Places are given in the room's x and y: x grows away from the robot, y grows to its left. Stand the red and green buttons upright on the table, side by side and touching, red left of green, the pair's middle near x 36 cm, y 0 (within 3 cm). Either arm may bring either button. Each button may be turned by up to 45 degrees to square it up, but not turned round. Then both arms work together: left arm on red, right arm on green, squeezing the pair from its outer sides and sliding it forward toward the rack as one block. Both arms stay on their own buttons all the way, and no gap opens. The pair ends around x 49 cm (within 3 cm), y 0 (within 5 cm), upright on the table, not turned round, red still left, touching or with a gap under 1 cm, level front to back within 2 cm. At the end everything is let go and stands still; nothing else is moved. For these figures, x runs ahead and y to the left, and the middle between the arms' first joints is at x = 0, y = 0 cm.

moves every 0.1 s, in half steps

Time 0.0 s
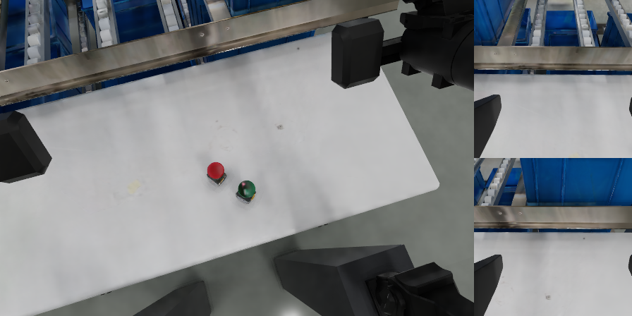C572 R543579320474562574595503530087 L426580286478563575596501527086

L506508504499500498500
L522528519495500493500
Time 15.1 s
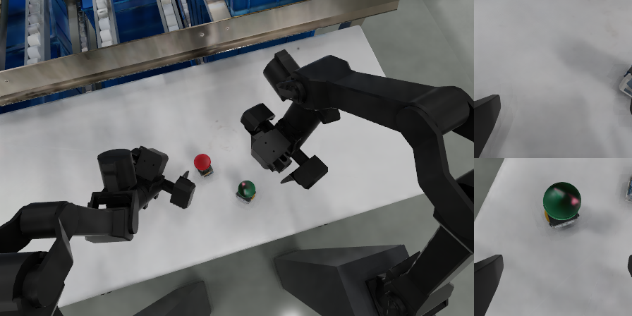C572 R519654295472591471435504576086 L462677303530572562590500457087

hold
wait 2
R492510496
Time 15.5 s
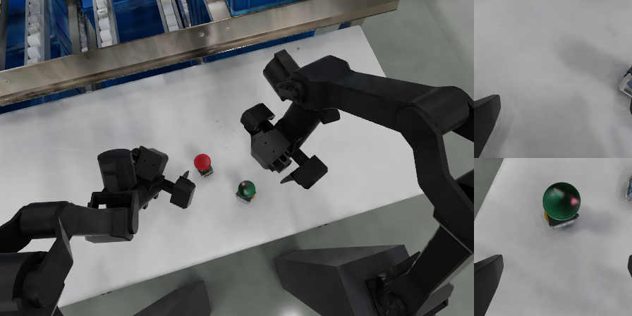C572 R518654295472592471435504576086 L462677303530572562590500457087

R473536485500502500500
R451566465499504498500
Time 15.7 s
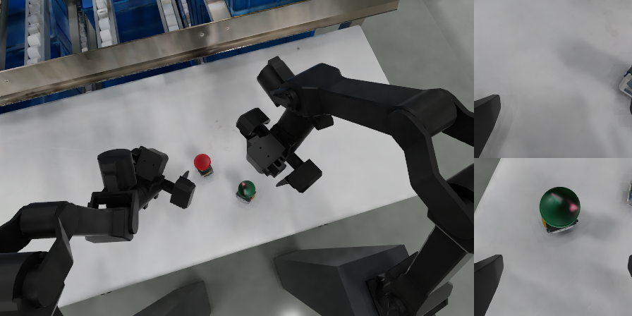C572 R517657294472592471435504576086 L462677303530572562590500457087

R443580451499506498500
R450574446498506501500
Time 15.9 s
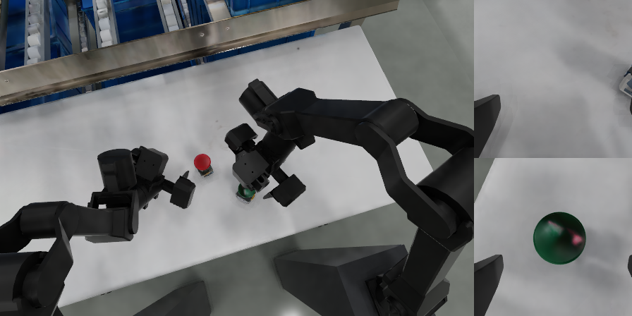C572 R509666288472592472436504577086 L462677303530572562590500457087

R466548461
R485520484
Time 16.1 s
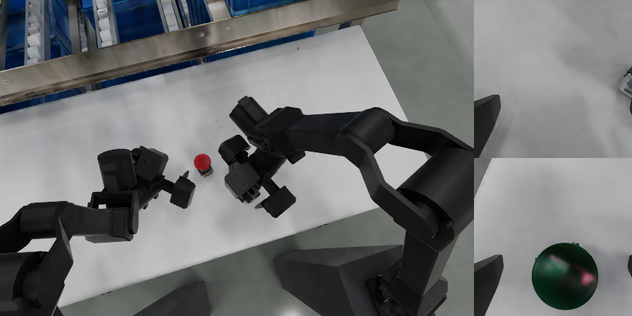C572 R506670284471592472438504578086 L462677303530572562590500457087

R499504496
hold
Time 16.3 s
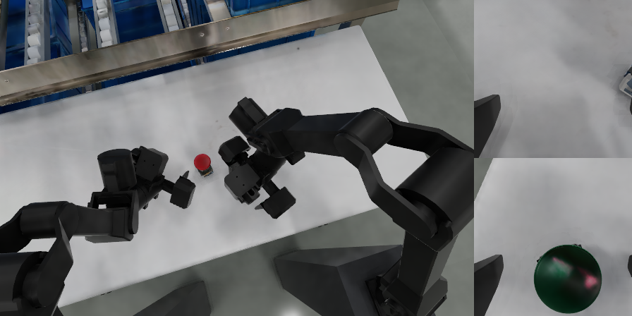C572 R507671284471592472438504578086 L462677303530572562590500457087

hold
hold
hold
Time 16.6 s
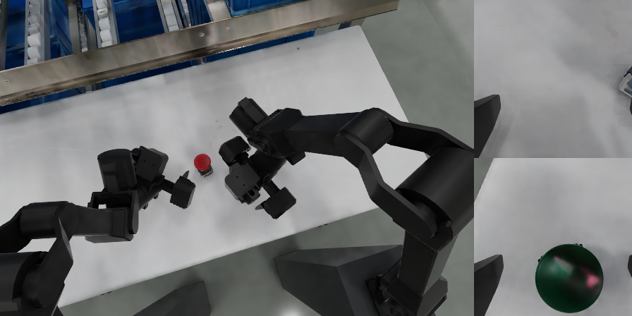C572 R507671284471592472438505578086 L462677303530572562590500457087

R500500500500500500460
R498500501500500500460
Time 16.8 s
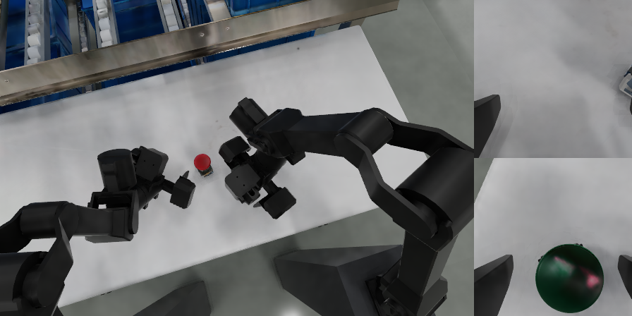C572 R507671284471592472438505578061 L462677303530572562590500457087

R498500501500500500460
R500500500500500500460
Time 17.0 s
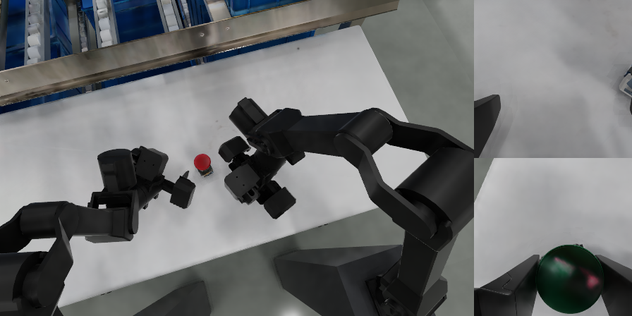C572 R507671284471592472438505578034 L462677303530572562590500457087

R500500500500500500465
R500500500500500500468
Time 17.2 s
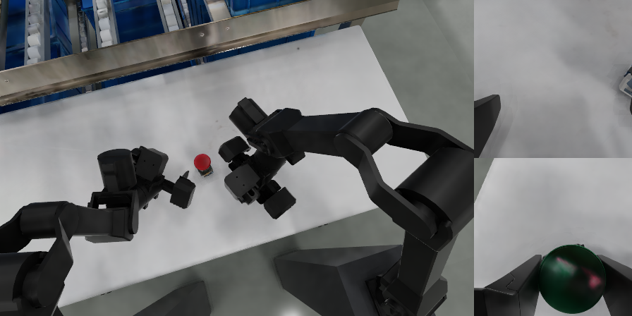C572 R507671284471592472438505578033 L462677303530572562590500457087

R500500500500500500468
R501500502500500500468
R500492500
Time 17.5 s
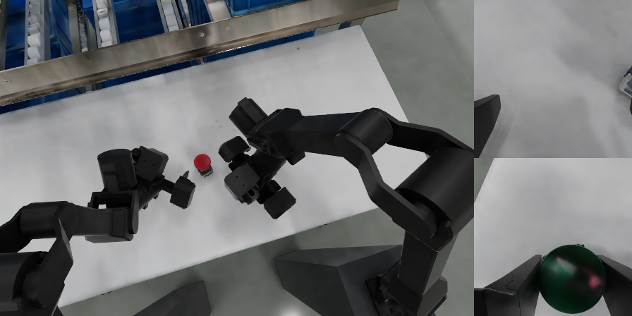C572 R507671284471592472438505578033 L462677303530572562590500457087

R500482500
R500458500
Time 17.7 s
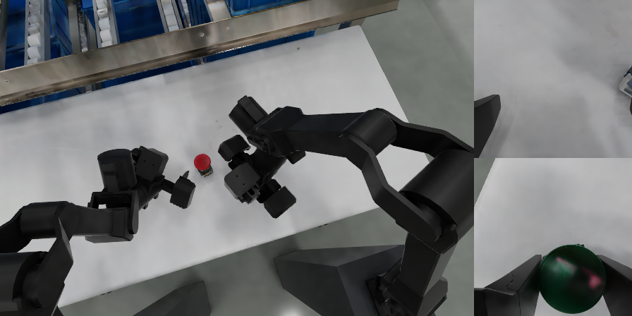C572 R507668284471592472438504578033 L462677303530572562590500457087

R500442500
R498460501
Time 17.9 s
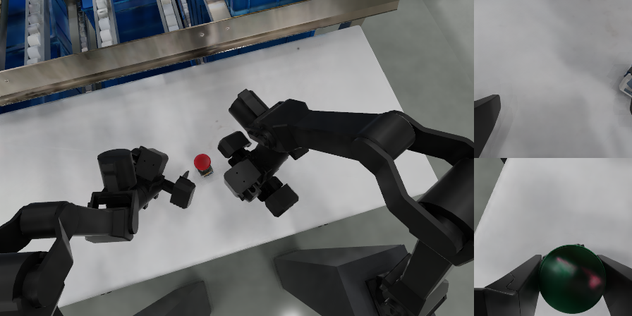C572 R507664284471592472438505578033 L462677303530572562590500457087

R500486500
hold
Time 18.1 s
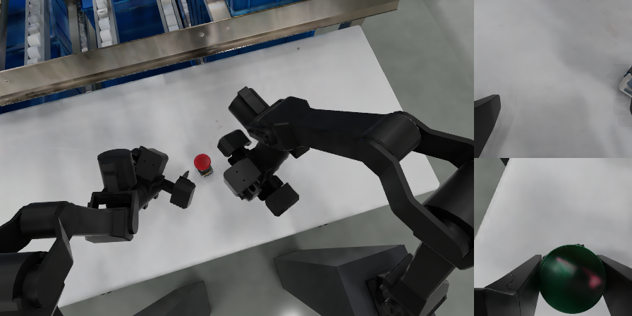C572 R507662284471592472438505578033 L462677303530572562590500457087

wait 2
R498500505502504499490
R489506517501514497490
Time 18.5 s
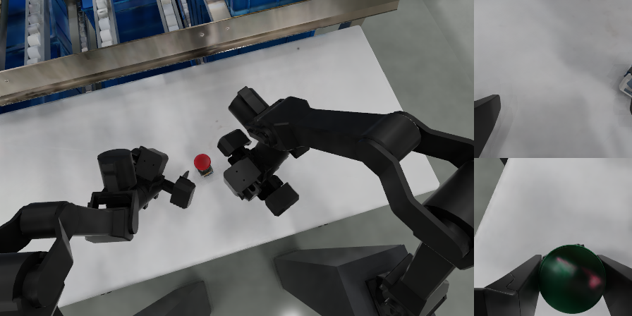C572 R506662285471592473439504579033 L462677303530572562590500457087

R478510534501528497490
R471512547501540497490
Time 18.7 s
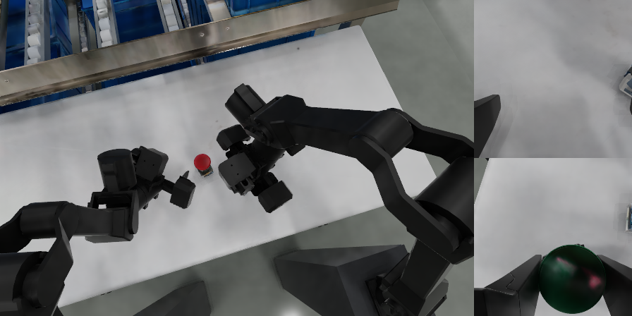C572 R504663289469592476448505585033 L462677303530572562590500457087

R464512556502546499490
R460514560500548500490
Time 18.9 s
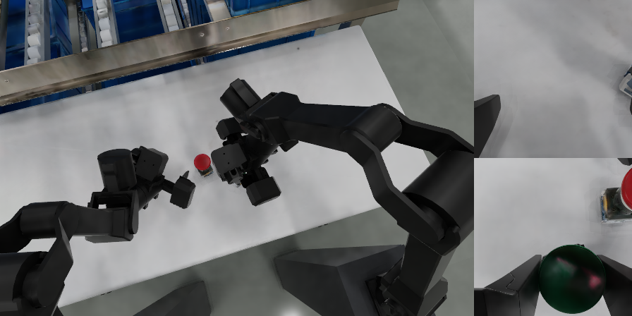C572 R500665294467593482462504593033 L462677303530572562590500457087

R462514559501548502490
R468512551499544503490
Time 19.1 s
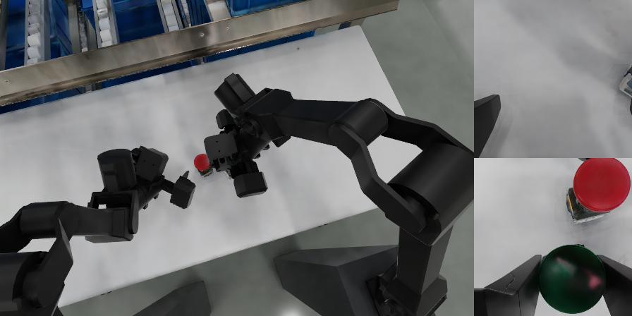C572 R497667300464593488478504597033 L462677303530572562590500457087

R474508540499536503490
R483504528499522503490
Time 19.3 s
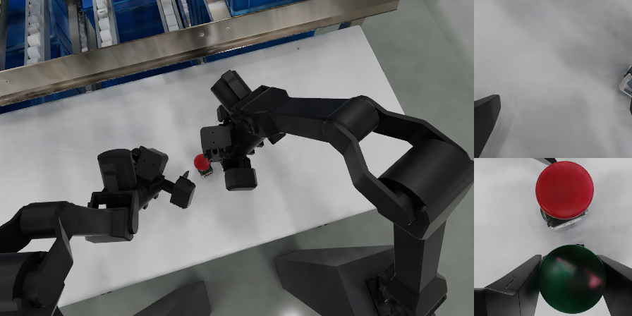C572 R495667302463592491488505599033 L462677303530572562590500457087

R493502511500510500490
hold
